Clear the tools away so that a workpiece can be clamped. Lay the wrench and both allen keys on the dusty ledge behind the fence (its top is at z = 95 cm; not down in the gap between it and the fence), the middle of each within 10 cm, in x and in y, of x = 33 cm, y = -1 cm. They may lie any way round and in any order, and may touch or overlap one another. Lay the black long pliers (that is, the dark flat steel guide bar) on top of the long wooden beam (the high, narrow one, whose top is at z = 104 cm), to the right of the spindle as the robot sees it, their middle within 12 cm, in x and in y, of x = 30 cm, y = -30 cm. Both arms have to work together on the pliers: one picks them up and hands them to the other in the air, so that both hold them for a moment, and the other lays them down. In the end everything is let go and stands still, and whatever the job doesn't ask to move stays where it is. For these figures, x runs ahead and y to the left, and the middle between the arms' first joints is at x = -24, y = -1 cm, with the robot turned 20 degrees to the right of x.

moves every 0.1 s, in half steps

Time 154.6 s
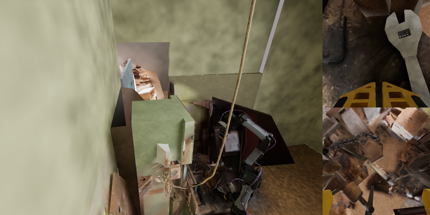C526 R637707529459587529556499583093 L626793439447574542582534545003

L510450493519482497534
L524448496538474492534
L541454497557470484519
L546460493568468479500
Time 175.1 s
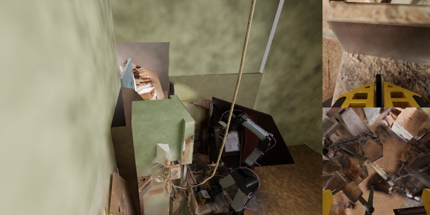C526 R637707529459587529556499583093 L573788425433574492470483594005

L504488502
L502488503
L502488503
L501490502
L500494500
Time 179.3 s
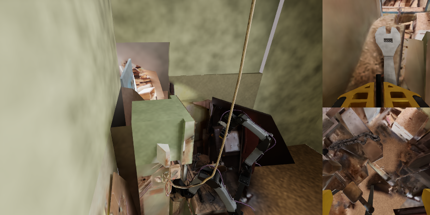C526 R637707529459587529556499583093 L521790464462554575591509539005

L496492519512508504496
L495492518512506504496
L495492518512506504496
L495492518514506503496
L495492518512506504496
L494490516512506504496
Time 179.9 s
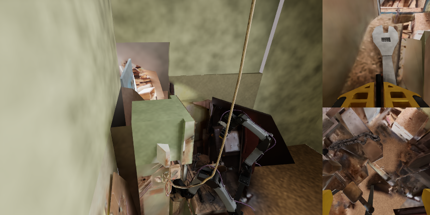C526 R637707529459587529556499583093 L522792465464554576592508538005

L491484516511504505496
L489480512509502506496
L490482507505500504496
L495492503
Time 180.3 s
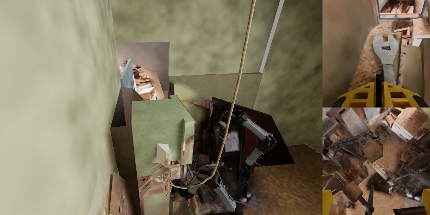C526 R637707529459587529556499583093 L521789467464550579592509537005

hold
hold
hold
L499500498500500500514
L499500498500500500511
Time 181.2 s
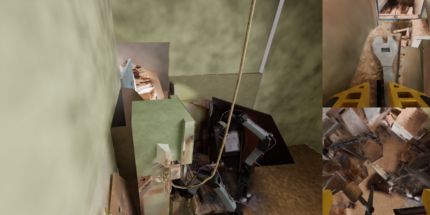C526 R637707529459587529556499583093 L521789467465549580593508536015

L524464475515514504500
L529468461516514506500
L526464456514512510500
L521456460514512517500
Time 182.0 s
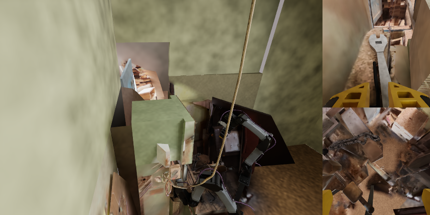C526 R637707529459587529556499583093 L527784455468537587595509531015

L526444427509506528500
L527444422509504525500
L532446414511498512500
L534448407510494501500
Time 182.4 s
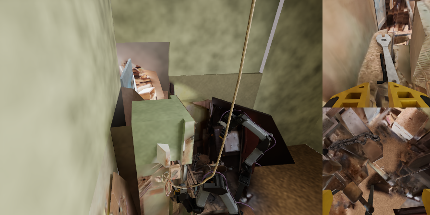C526 R637707529459587529556499583093 L529778441463530588593513534015

L549454407513480470500
L562460409517470443500
L584480427512454420500
L595500444506444407500
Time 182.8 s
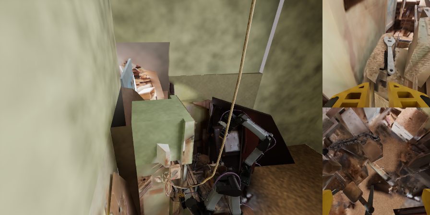C526 R637707529459587529556499583093 L536767428454531583586495550015

L627522471493442411517
L650544487481442417517
L666562500471452431510
L661570496465458444500
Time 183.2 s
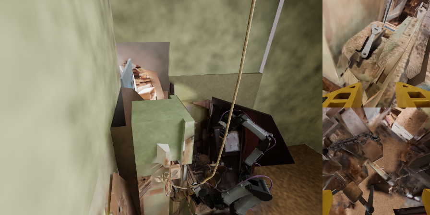C526 R637707529459587529556499583093 L557763431450546573573477564032

L645584490459466453500
L634594485455472458500
L624608480445478460500
L616614476438482464500
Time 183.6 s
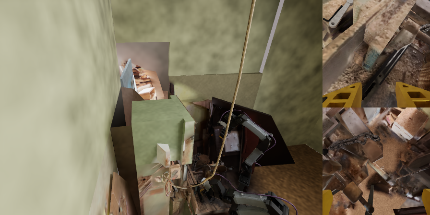C526 R637707529459587529556499583093 L581769439460563567572476565032

L610612477430490477500
L599600482427496491500
L580582497438504505500
L560560515455508515500
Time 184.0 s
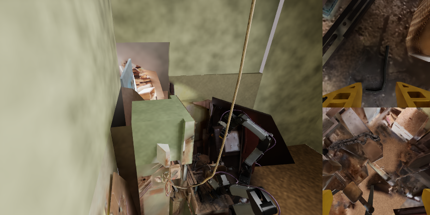C526 R637707529459587529556499583093 L601784441476585546578489561032

L528548520478506514500
L505534533497504514500
L485522517502498511500
L480516499499496510500
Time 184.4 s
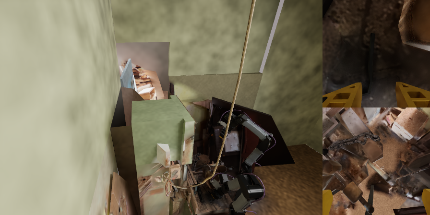C526 R637707529459587529556499583093 L608793444478590537583497556032

L480506492499496510500
L483506485497496509500
L484508479494496509500
L484508477494496509500
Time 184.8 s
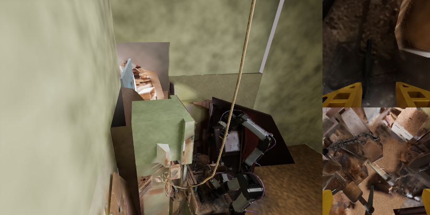C526 R637707529459587529556499583093 L608793446478589539583496556032

L483508475492496510500
L483510475492496510500
L484510477493496507500
L487508480494498506500
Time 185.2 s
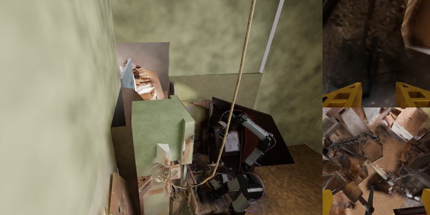C526 R637707529459587529556499583093 L607794444476589538582498557032

L492504488496498505500
L497500495
hold
hold
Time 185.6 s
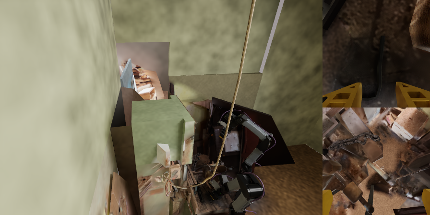C526 R637707529459587529556499583093 L605794443473589536581501559032

hold
hold
L499508513503508498500
L497518528507512496500
L499524524507510496500
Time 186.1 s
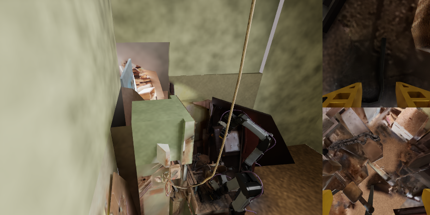C526 R637707529459587529556499583093 L604796443473589536582502557032

L505522518506506494500
L508514519508504494500
L507512517507504493500
L509514513506504494500
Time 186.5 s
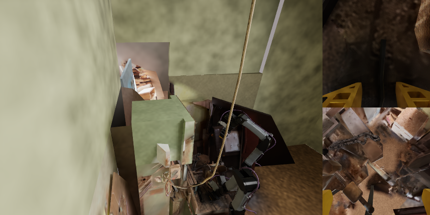C526 R637707529459587529556499583093 L604799445473589537583502556032

L508516509506502494500
L511516505503502493467
L511520495500502493467
L509520484494500494486
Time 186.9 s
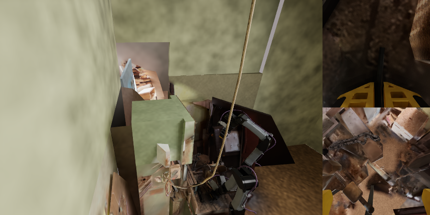C526 R637707529459587529556499583093 L603799447473587540583500556005

L506518479492500496495
L507518478491500497495
L507518478491500497495
L509498467484500494495
L511478455476502489495
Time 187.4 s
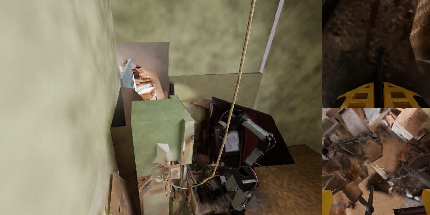C526 R637707529459587529556499583093 L604798446473588539583501556005

L503460455480502492495
L498448468488502493495
L491456475498500497495
L486464478502498496495
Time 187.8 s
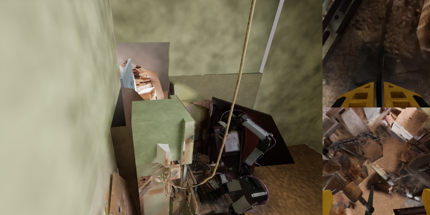C526 R637707529459587529556499583093 L601790441472589536582503558005

L488474489507496496495
L493482500507498496495
L504494502504502495495
L508500502503502493495
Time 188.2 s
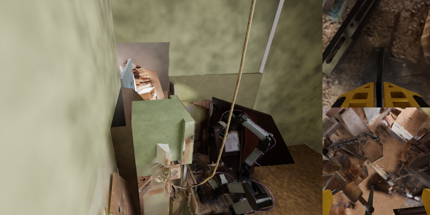C526 R637707529459587529556499583093 L598787441469587538580502560005

L509500503503502493495
L508500502503502493495
L508500502503502493495
L509500503503502493495
L508500502501502494495
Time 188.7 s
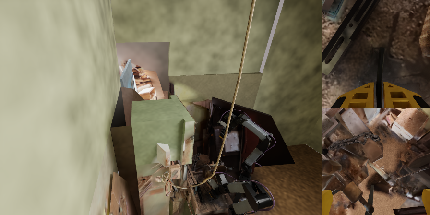C526 R637707529459587529556499583093 L599787441470587539580501560005

L507500500
L504500499
hold
hold
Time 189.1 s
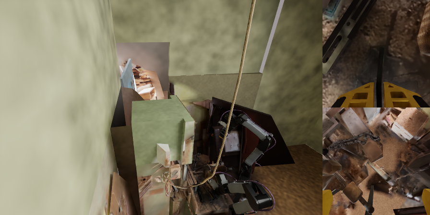C526 R637707529459587529556499583093 L599787441472588539581500559005

hold
hold
L484486484503502501495
L472474466506506501495
L443448451517502511495
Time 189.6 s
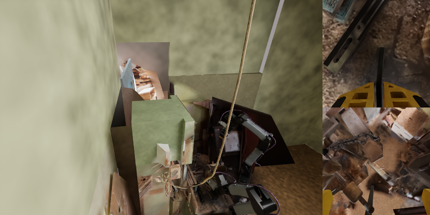C526 R637707529459587529556499583093 L597785439471586541579498561005

L432434444522504519495
L413416452527502530495
L403402466529504541495
L385394483526512550495
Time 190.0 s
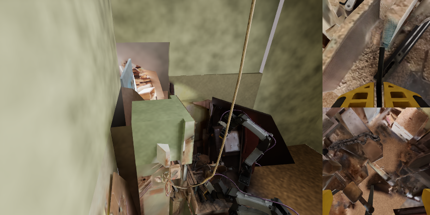C526 R637707529459587529556499583093 L580771430453572551572497569005

L366378498525516560495
L339384504524524565495
L319388505522532569495
L319424505518540567495
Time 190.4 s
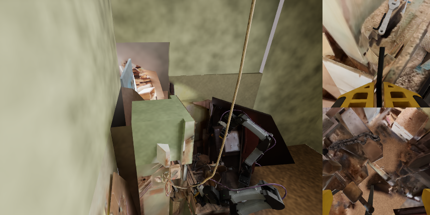C526 R637707529459587529556499583093 L559765422443562553569502572005

L324446509515546567495
L345470527511550567495
L355484539508552567495
L389500571506550559495
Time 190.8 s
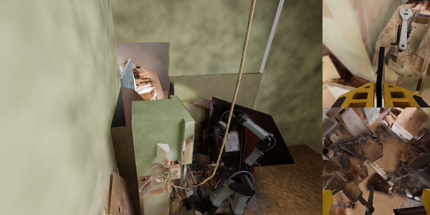C526 R637707529459587529556499583093 L535773422446552566581509559005

L416514597503548548495
L440518612504534531495
L455520624504524514495
L464516613503514505495
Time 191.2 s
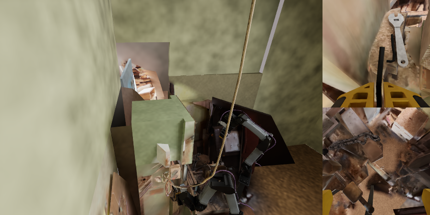C526 R637707529459587529556499583093 L528780438456548576589515542005

L467516594503506498495
L472522577500500493495
L477532566498498487495
L478534558497498488495
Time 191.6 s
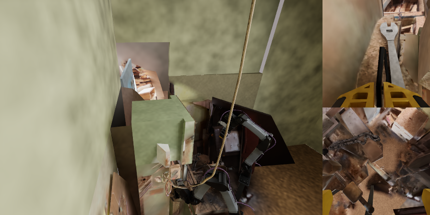C526 R637707529459587529556499583093 L525783451461550577591512538005

L481536554496498486495
L481534547495496489495
L481530544494496492495
L482526541494494494495
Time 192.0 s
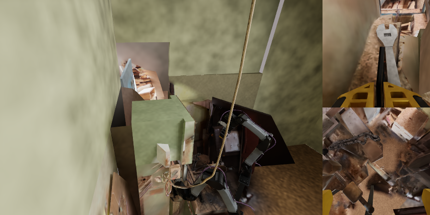C526 R637707529459587529556499583093 L524786458463553576592510538005

L481524539494494494495
L481524539496494498495
L482524541
L490522528502500499495
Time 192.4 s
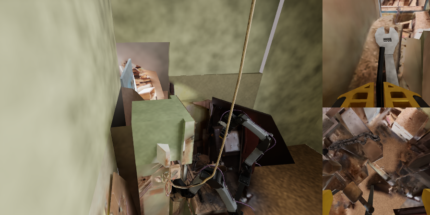C526 R637707529459587529556499583093 L522788463463555575592510538005

L498514518503504501495
L498508511
L495504511
L495504511
L495504511
L496504512
L496504512
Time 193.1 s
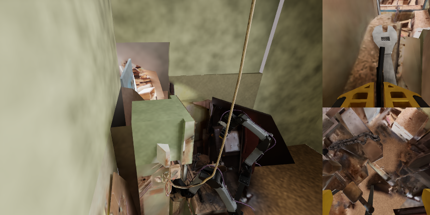C526 R637707529459587529556499583093 L523790463464556575592509538005

L495502511
L495496511505502504495
L495490511505502504495
L494488509505502504495
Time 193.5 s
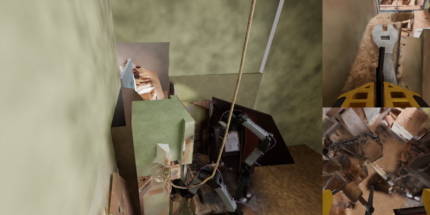C526 R637707529459587529556499583093 L522790464464555575592509537005

L497492507
hold
L503504501
L504504499
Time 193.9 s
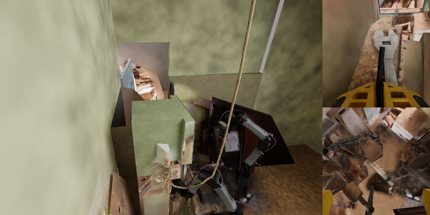C526 R637707529459587529556499583093 L522789465464554576593510537005

L504504499
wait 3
L502502499
L501502497
L501502497
L502502499499500498514
L502502499499500498511
L502502499499500498508
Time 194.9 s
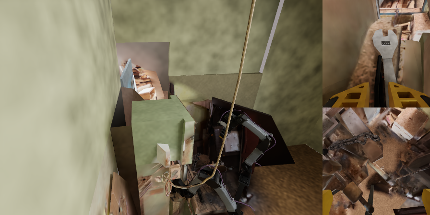C526 R637707529459587529556499583093 L522789465464554576593510537016

hold
L508484490506506501500
L513464484512512504500
L522462471514514507500
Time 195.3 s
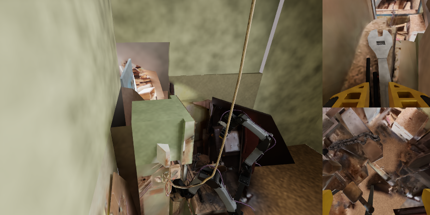C526 R637707529459587529556499583093 L524790465468553579594506534016

L522460464518514512500
L514448460516512521500
L507440464516510528500
L506432462514510532500
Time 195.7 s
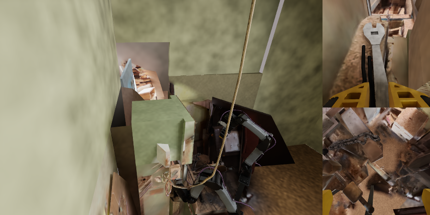C526 R637707529459587529556499583093 L528789458470548583595505532016

L506430458513508534500
L507432450513508534500
L511434440513508534500
L515434432515508533500
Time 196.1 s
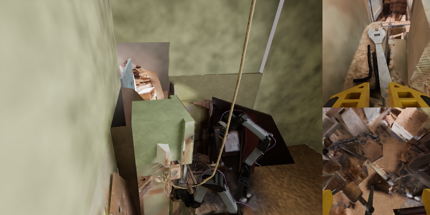C526 R637707529459587529556499583093 L529784451468541585595511531016

L518434426515508533500
L527430422514510532500
L535428419514512529500
L556422425512514521500
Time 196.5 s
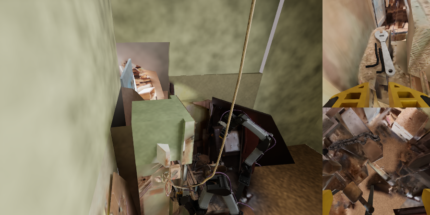C526 R637707529459587529556499583093 L533776436464531588593517532016

L574422431511514512500
L606430461504516499500
L628446487499514488500
L657486516488516482537
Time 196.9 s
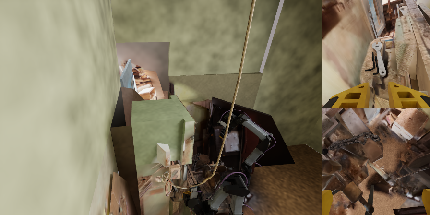C526 R637707529459587529556499583093 L545762429466526590593522529024

L674518531478516478537
L679550537471522478521
L666566529466520482500
L630584519466516477500
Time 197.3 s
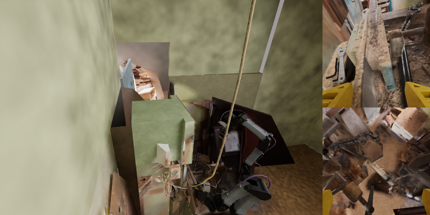C526 R637707529459587529556499583093 L572764437481535592597520512052

L604596512463512474500
L557610506463502467500
L524618503463494467500
L483612504468490478500
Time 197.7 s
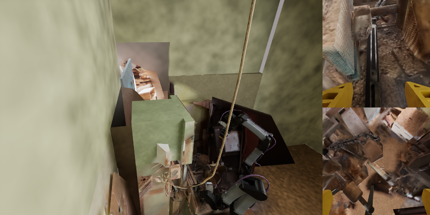C526 R637707529459587529556499583093 L584780440496553585600502503052

L452592511478488496500
L441554520492492513500
L445530525501494519500
L471516517502498513500
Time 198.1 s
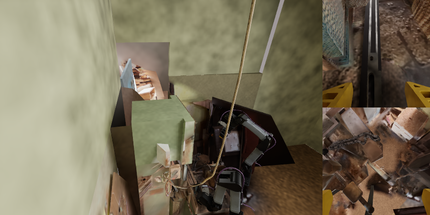C526 R637707529459587529556499583093 L581792441498559581600497505052

L492514506498498504500
L494506502
L494504499
L494504499
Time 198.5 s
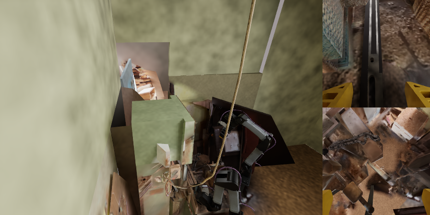C526 R637707529459587529556499583093 L581793442498559581600498505052

L494504499
L496504498
L495506496
L495504496
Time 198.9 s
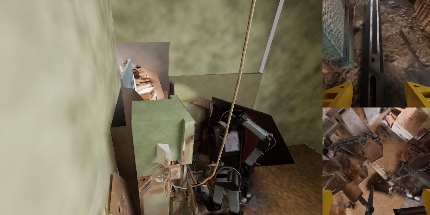C526 R637707529459587529556499583093 L581793442497560580600498505052

L496504498
hold
hold
hold
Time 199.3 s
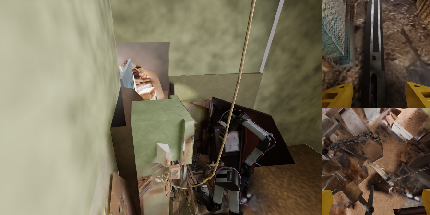C526 R637707529459587529556499583093 L580794442496560580600498506052

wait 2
L487508506502500503500
L475516509503498505500
L479518512503498505500
L486512512503498505500
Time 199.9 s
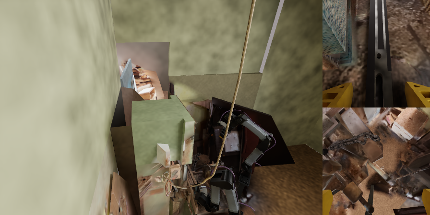C526 R637707529459587529556499583093 L579797443496560580600498506052

L492506510503500505500
L497506509
L498508504
L501512502
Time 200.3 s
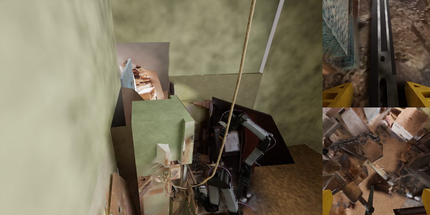C526 R637707529459587529556499583093 L578798444495559581600500506052

L504514499
L507518496496500498500
L509518492494498494460
L511518491491498494460
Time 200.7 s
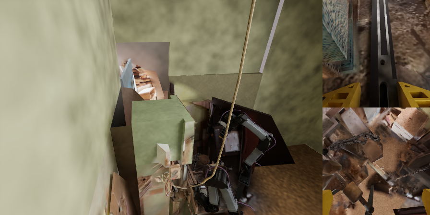C526 R637707529459587529556499583093 L578798445496556583600500505030

L509518489489498495465
L508520487489498495475
L508520487489498495475
L508520487489498495475
L507520488489496495490
L507518488489498495490
L523508480481498486490
